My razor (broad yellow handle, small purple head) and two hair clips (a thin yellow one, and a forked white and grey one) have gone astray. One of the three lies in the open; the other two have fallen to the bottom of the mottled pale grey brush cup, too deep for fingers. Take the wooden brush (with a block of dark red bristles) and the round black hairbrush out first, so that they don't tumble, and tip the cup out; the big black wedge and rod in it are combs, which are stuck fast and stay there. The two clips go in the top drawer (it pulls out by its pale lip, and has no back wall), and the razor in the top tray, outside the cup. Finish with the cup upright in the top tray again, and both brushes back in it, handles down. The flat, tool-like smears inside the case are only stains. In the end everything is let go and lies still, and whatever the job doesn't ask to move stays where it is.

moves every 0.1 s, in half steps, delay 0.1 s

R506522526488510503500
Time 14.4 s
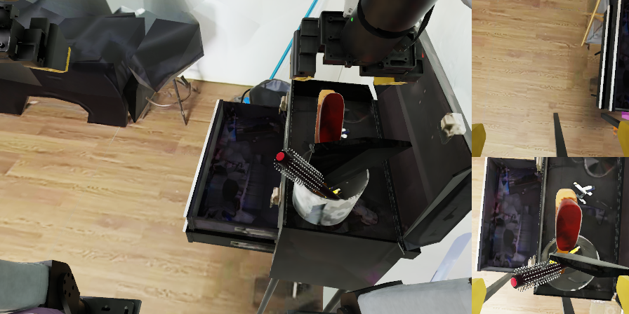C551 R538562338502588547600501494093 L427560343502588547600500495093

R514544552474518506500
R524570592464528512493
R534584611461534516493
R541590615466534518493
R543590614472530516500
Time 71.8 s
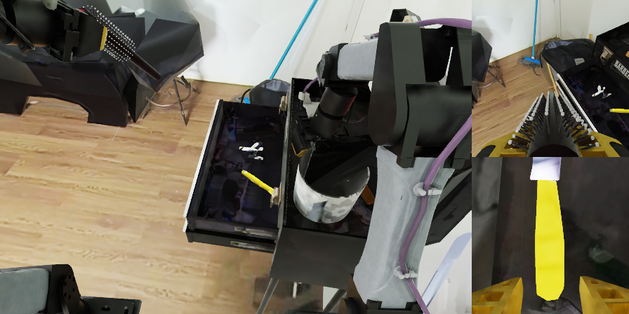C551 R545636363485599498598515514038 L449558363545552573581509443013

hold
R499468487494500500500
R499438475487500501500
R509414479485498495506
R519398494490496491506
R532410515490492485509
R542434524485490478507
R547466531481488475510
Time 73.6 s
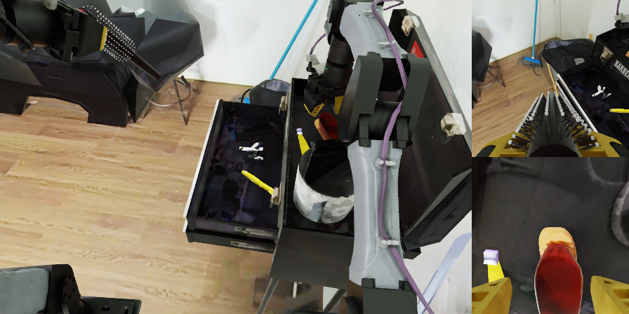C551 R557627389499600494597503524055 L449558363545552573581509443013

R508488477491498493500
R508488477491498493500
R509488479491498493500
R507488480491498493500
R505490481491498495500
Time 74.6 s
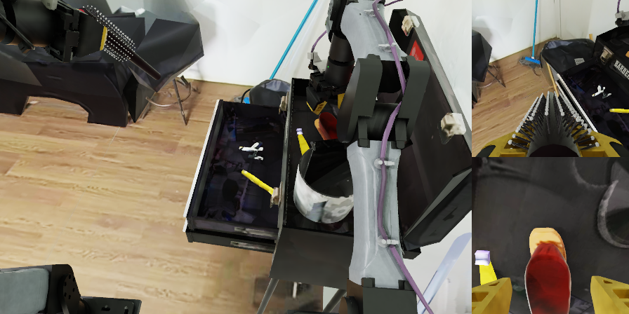C551 R559625389503600495597498524055 L449558363545552573581509443013

R496500474487500501500
R496500474487500501500
R497508488497500503500
R498514501506500504500
R498520501512500504500
R500496532536500503500
R503488568552502501500
R507496592558502500500
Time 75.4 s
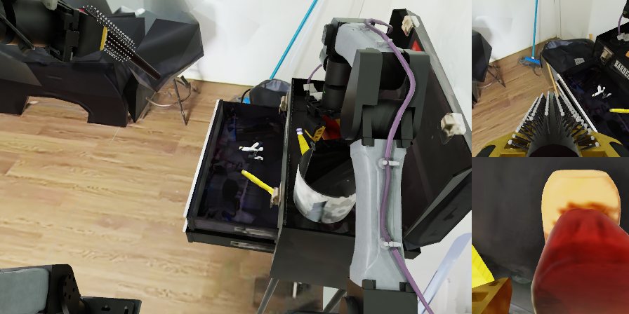C551 R558636375501596474597505524055 L449558363545552573581509443013

R507506592554502500500
R506516579546502501500
R506500579544502502500
R506500579541502501500
R506498579541502501500
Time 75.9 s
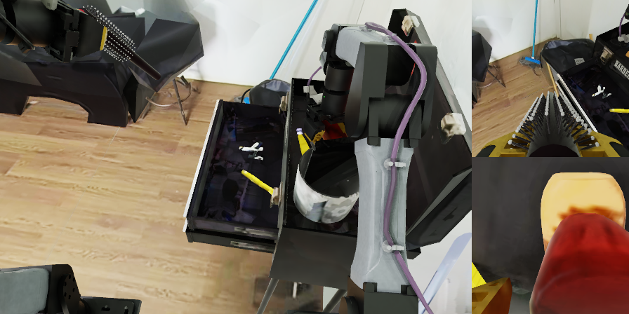C551 R558638375502598478597504524055 L449558363545552573581509443013

R506498579541502501500
R506500579541502501500
R506500579541502501500
R506500579541502501500
R506500579539500502500
R505498578537500500500
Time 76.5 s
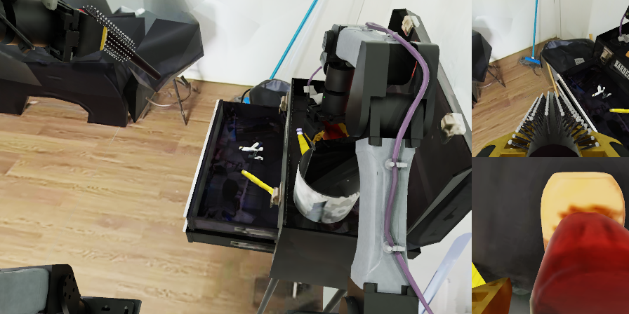C551 R558638375502598479597504524055 L449558363545552573581509443013

R504498574535500501500
R503498568532500500500
R502498564530500499500
R501498558525500499500
R501498545521498498500
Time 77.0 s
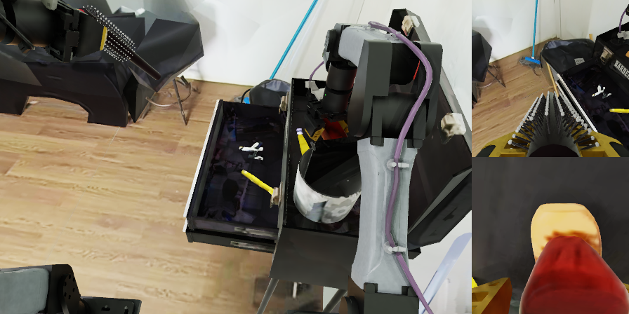C551 R558638380500599488597503524055 L449558363545552573581509443013

R501498534514498499500
R501498523511498500500
R499498509
hold
R499496496
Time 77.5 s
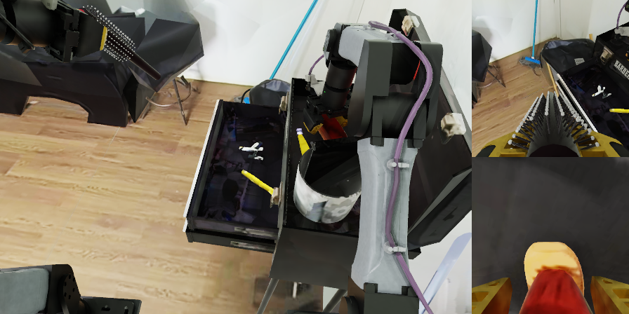C551 R559638385501600497597500525055 L449558363545552573581509443013

R500496496
R500498496
R500498496
R500498496
R500498496
R500498496
R499498496
R499498496
R500500496
R500502496
R500502496497502499460
R499502496497502499460
R500502496497502499464
R500502496497502499484
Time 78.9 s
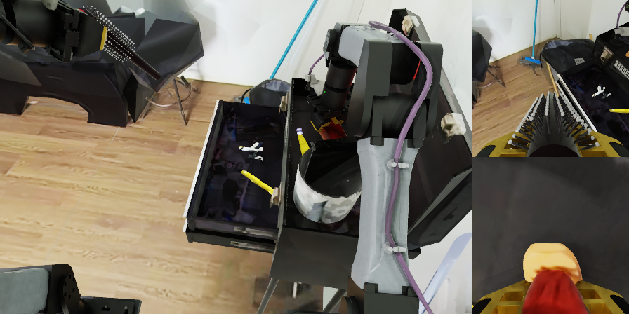C551 R559638385501600497597500525014 L449558363545552573581509443013

R500502496497500499489
R499502496497500499490
R500502496497500499490
hold
hold
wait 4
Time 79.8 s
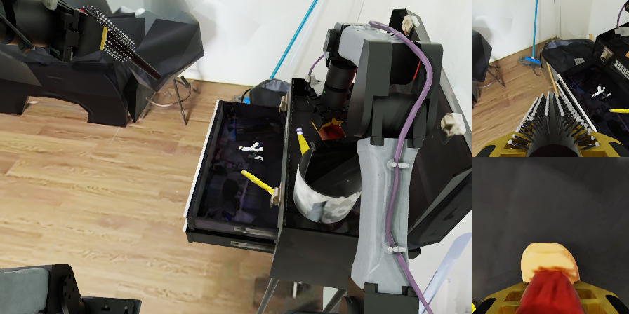C551 R559638385500600496597500525012 L449558363545552573581509443013

hold
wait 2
R498478501501500502490
R497456497
R498434501508500503490
R501422502512500502490
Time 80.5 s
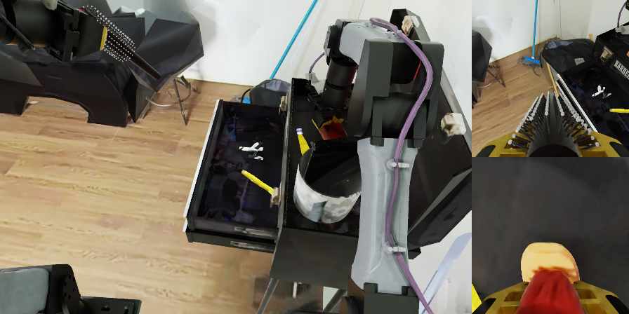C551 R559636385500600495597501525012 L449558363545552573581509443013

R499430503512500502490
R500442506512500502490
R500460506510500503490
R500474504508500503490
R500476504507500501490
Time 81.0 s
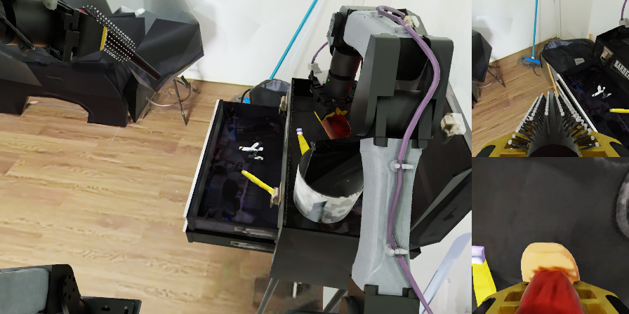C551 R559630385501600498597500525012 L449558363545552573581509443013

R500476504507500501490
R500478504507500501490
R499484503
R500496500
R501506497
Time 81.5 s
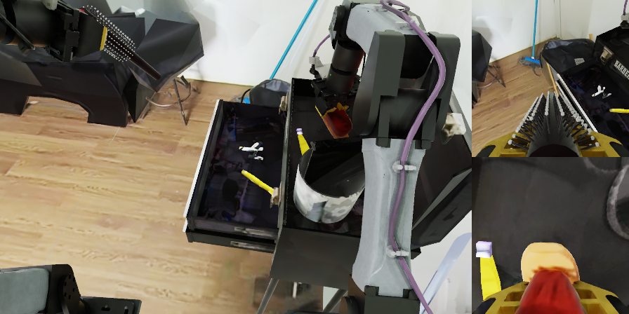C551 R558626385500600501597499525012 L449558363545552573581509443013

R501512497
R503510501
R501508504
R500508504
R500506504
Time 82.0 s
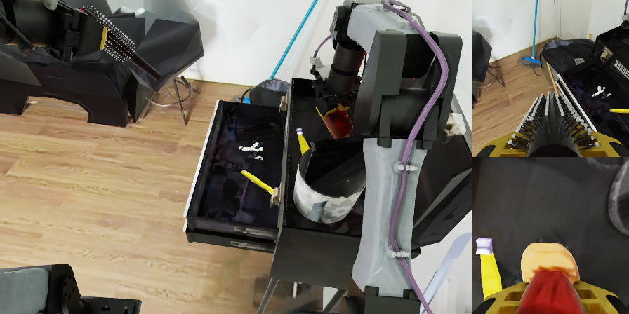C551 R558626384500600501597500524012 L449558363545552573581509443013

R500504506
R500504504
R499504503
R501504502
R501504502
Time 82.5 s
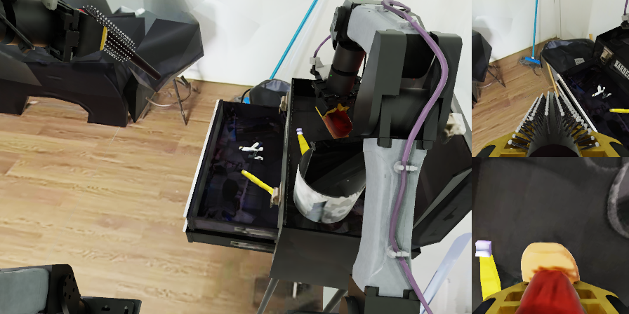C551 R559626385500600501597500524012 L449558363545552573581509443013

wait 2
R498472518513498495490
R500440537527496487490
R497396540541498490490
R496352538551500493490
R498322527557500497490
R501314519558500499490
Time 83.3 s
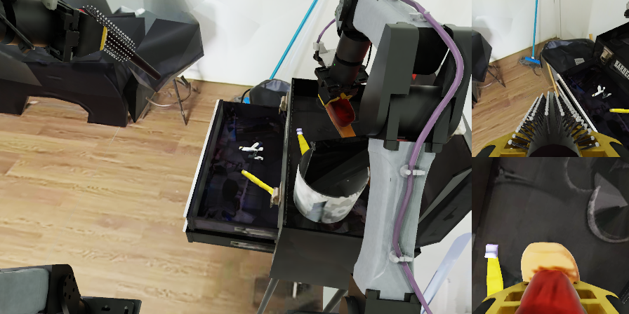C551 R559615389501599516597495524012 L449558363545552573581509443013

R499326509558498499490
R491338504557496497490
R494344496560496493490
R496336495565496491490
R496328489571508489490
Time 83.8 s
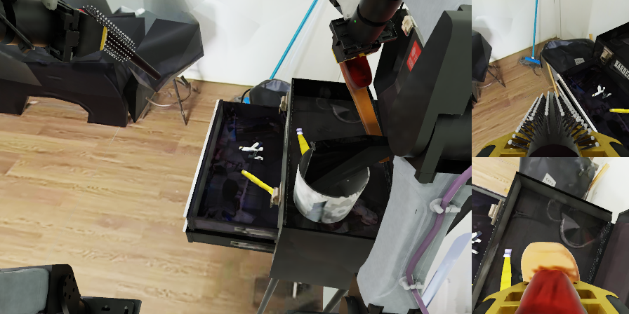C551 R558584387503588547596485522012 L449558363545552573581509443013

R496320484577520489490
R487344479576534502490
R475366475574544518490
R473398474566544532490
R477418475559544541490
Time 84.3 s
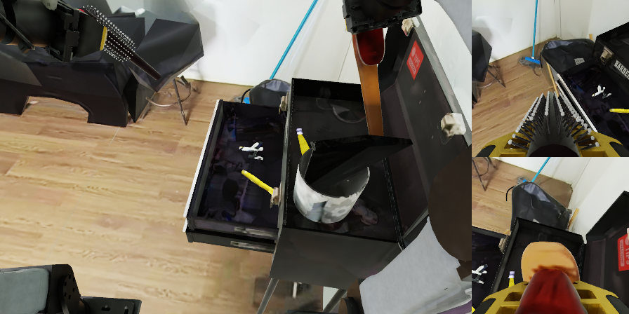C551 R555560377509567574598481505012 L449558363545552573581509443013

R483436479547534533490
R486444482540524525490
R491450495532516515490
R498454505527512509490
R501456513523510504490
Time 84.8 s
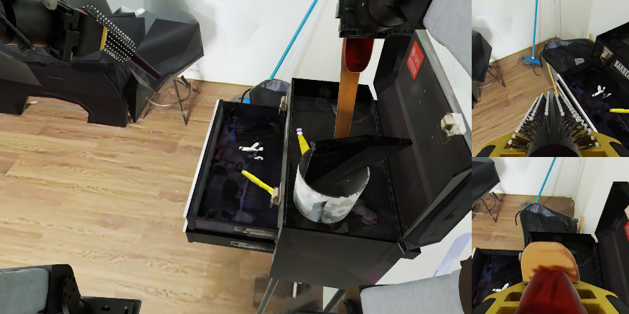C551 R551557370510557581599497490012 L449558363545552573581509443013

R501458513520508503490
R500460511520508501490
R500462511520508501490
R500464511518506502490
R501468508515504500490
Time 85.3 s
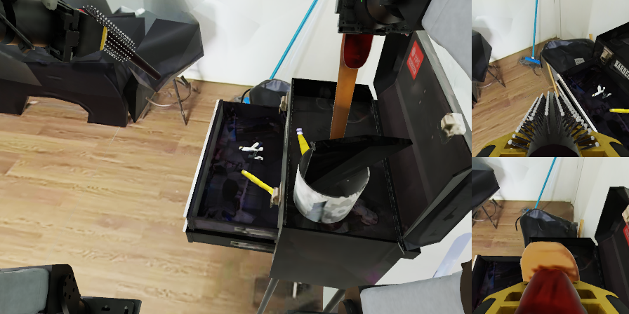C551 R551555371512554583599499487012 L449558363545552573581509443013

R502478506511502500490
R501488504506502500490
hold
hold
R497506499
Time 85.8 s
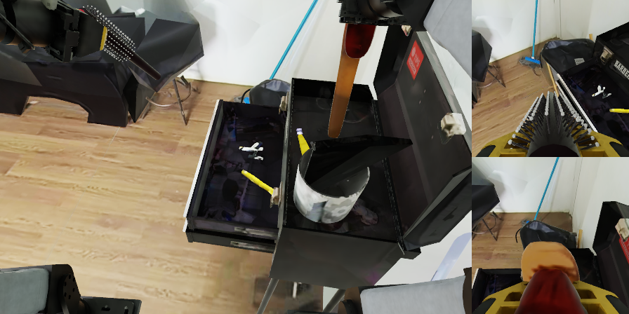C551 R551551372514548587599500485012 L449558363545552573581509443013

R499506498
R499504498
hold
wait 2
R498522501500498500490
R496542501503498501490
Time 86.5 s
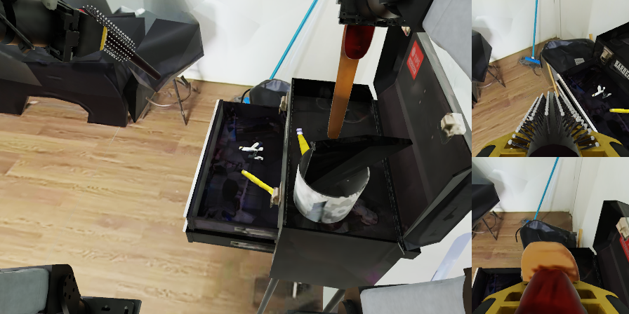C551 R551552372514549586599500485012 L449558363545552573581509443013

R497570497498498501490
R497578497494498502490
R494576496495498504490
R493574494493498505490
R491570488493498505490
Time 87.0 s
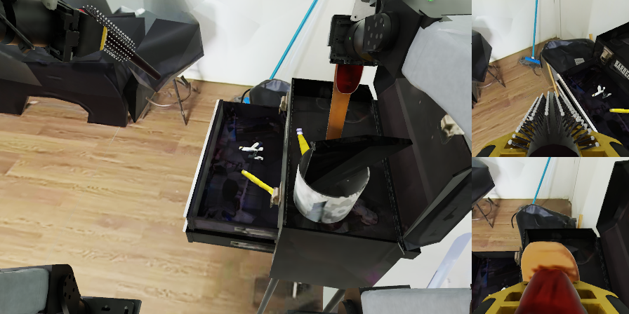C551 R551569369514555582599498485012 L449558363545552573581509443013

R491566484493498505490
R490564480493498505490
R489562478493498505490
R488556481491498506490
R489552483490498506490
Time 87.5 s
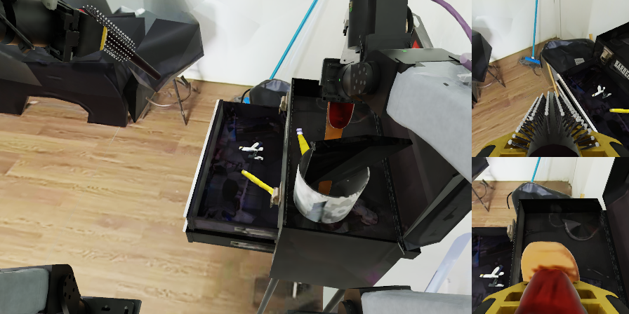C551 R551584365514562577599498484012 L449558363545552573581509443013

R490542487490498506490
R490538491490496506490
R490526496491496506490
R491520499493496505490
R491516499495496504490
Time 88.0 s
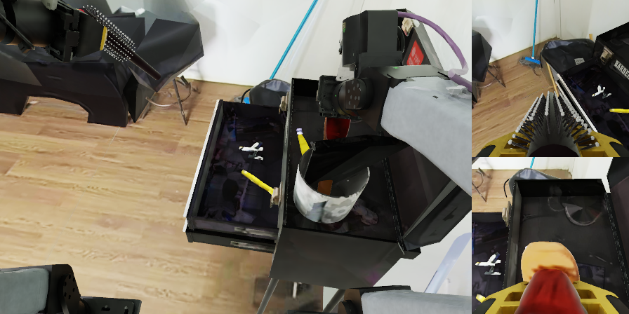C551 R551592362513566574599498484012 L449558363545552573581509443013

R491516499495496504490
R491516499495496504490
R489514500495496504490
R492512501495496504490
R494512500
R496512501
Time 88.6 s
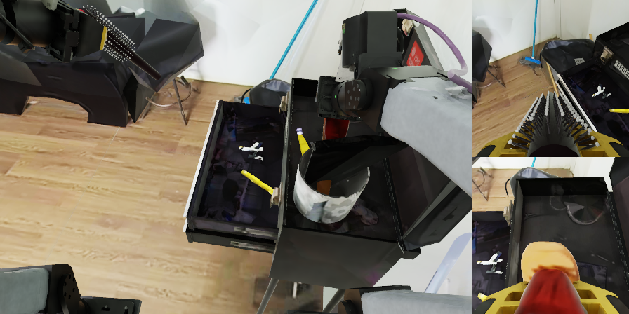C551 R550592362512567573599499485012 L449558363545552573581509443013

R498510501
R500508500
R502504499
hold
hold
